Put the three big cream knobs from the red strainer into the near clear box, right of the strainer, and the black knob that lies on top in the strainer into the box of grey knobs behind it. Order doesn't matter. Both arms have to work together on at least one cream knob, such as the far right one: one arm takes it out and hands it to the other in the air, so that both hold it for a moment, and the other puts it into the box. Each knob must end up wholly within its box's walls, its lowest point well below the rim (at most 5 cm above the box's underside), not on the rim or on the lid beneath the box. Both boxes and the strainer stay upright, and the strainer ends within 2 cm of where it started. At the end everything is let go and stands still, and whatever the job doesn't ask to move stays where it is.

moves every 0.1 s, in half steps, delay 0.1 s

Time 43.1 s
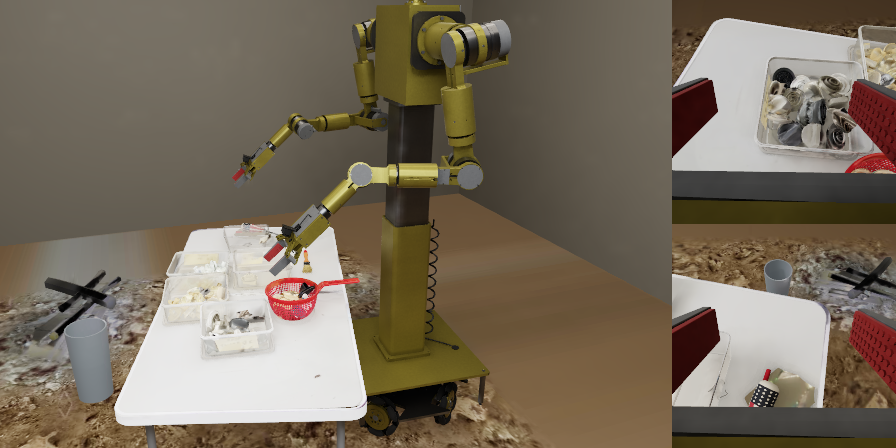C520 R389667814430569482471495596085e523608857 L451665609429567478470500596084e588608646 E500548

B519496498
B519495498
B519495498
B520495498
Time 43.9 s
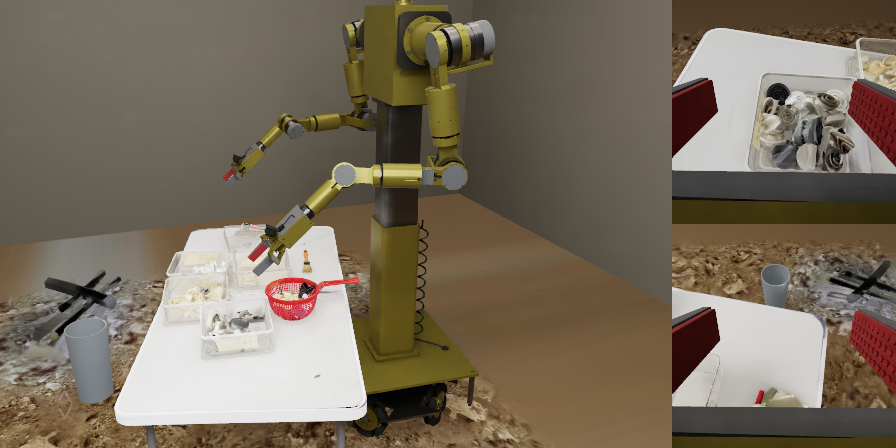C520 R380667813429569483472495596085e514608856 L440665609429567479471500596084e578608645 E500548

B519496498
B519496499
B520496499
B520496498
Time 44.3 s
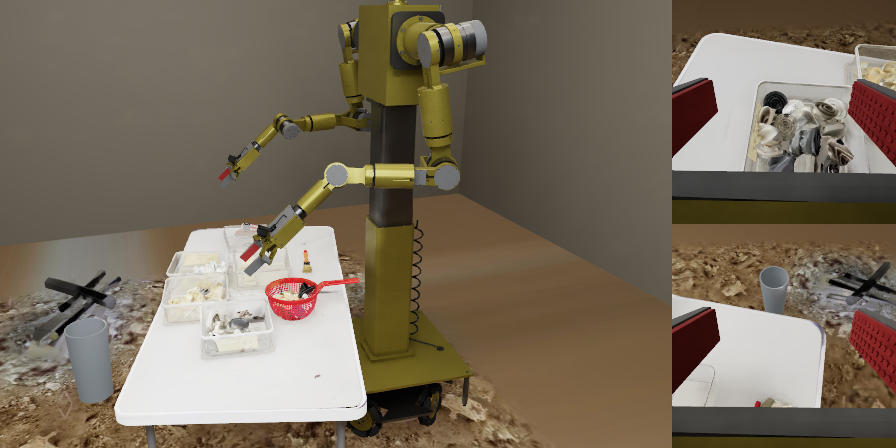C520 R375667813429569483472495596085e509608856 L435665609429567479471500596084e572608644 E500548

B520496498
B515496499
B509497499
B505498500
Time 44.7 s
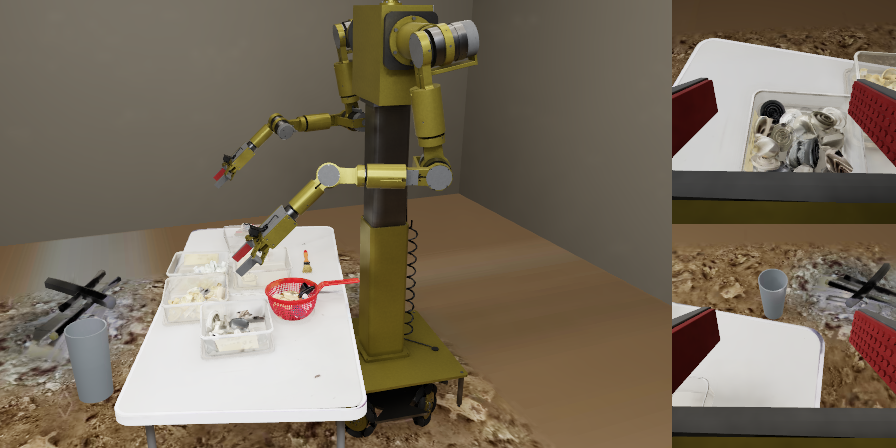C520 R371667813429569483472495596085e506608856 L430665609429567479472500596084e568608643 E500548

hold
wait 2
L500506506499502498500e496500499
L506522523499508489500e490500499
L516542544498516479500e479500500
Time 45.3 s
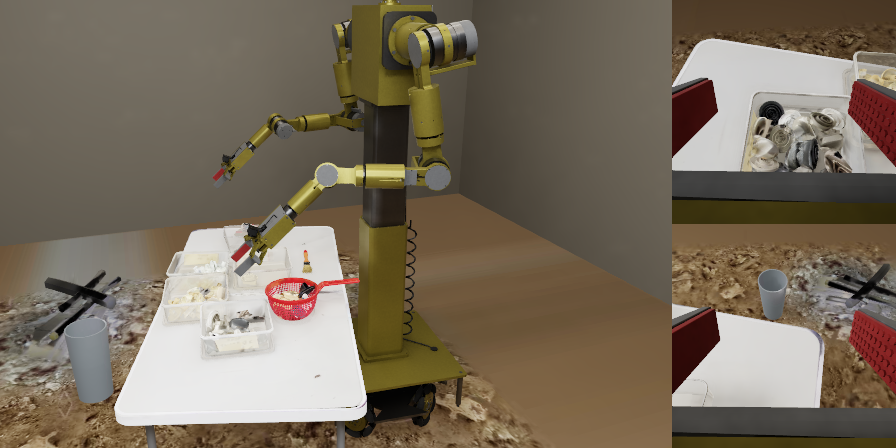C520 R370667813429569483472495596085e505608856 L431667610431570481474501597084e566608643 E500548

L525556564496524470500e470500502
L534564581496532463500e463500499
L547562593495538459500e456498500
L562556602497546455500e454496501
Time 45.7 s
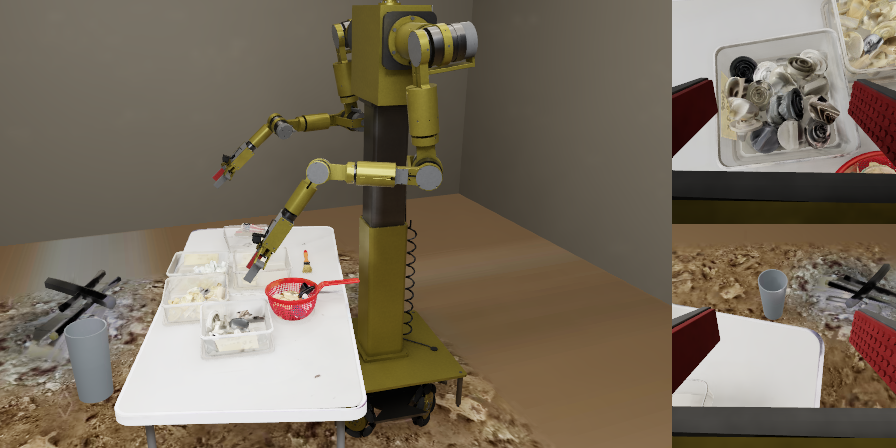C520 R370667813429569483472495596085e505608856 L440681627450586492499509600084e559608643 E500548

L573546605497554453500e450494500
L583532600498558456500e452494500
L585516588499558460500e456492502
L586504575501558461500e456492502
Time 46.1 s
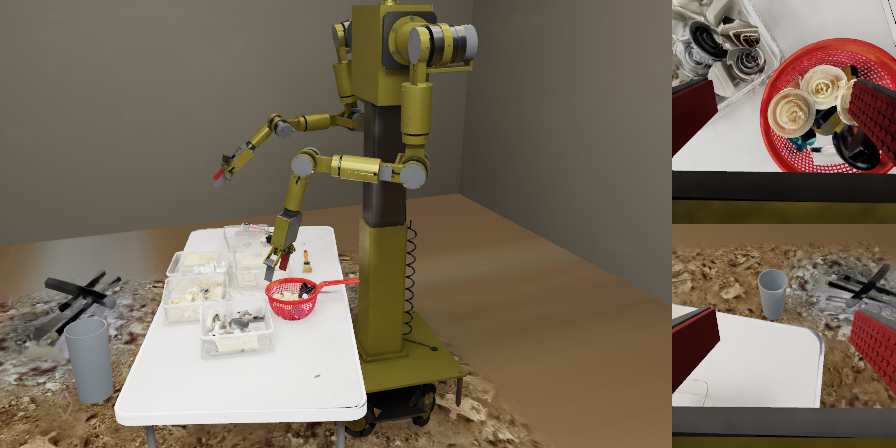C520 R370667813429569483472495596085e505608856 L458690649483598506544502590084e550607643 E500548

L581494559502554465500e458490502
L565488540502542473500e468492501
L549488525501532482500e477494500
L527490514501520488500e485496500
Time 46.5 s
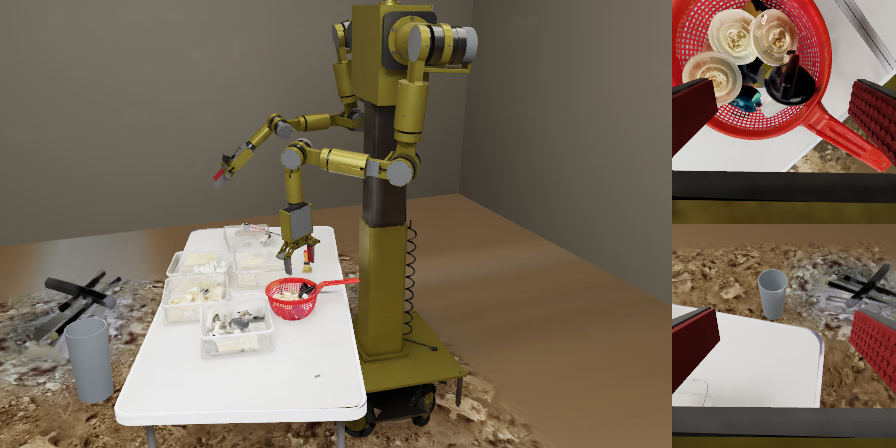C520 R370667813429569483472495596085e505608856 L474688659507599509570488570084e543605644 E500548

L509496505501506496500e494498500
hold
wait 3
L495518503e496498501
L491556503e490496499
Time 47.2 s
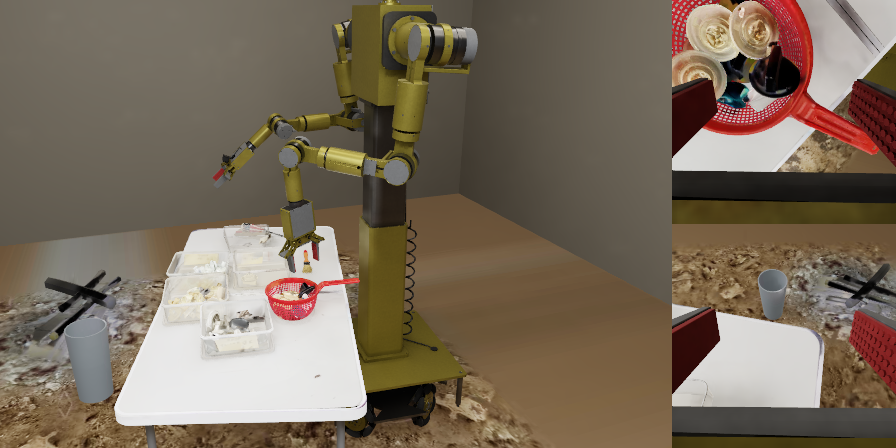C520 R370667813429569483472495596085e505608856 L474689659509599509572487568084e541605644 E500548

L489582501e487496500
L497568497e487496500
L501526498e494498500
L502506501
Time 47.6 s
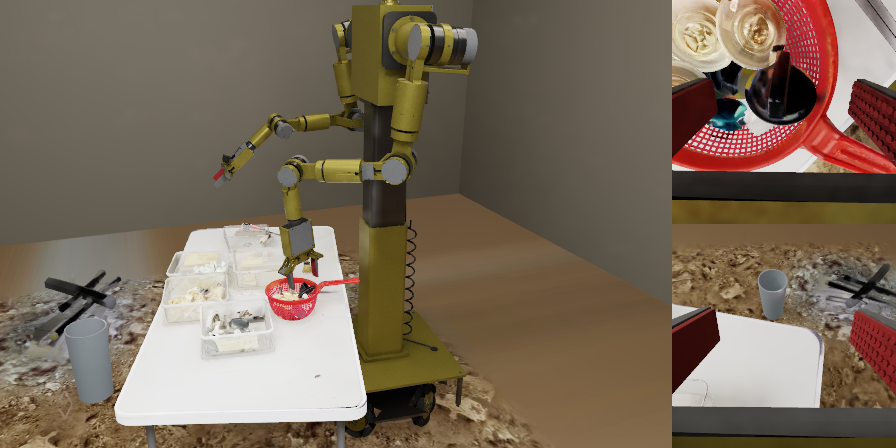C520 R370667813429569483472495596085e505608856 L474702659510599509572486568084e540604644 E500548

hold
hold
hold
L499498498500500500460
L499500498500500500460
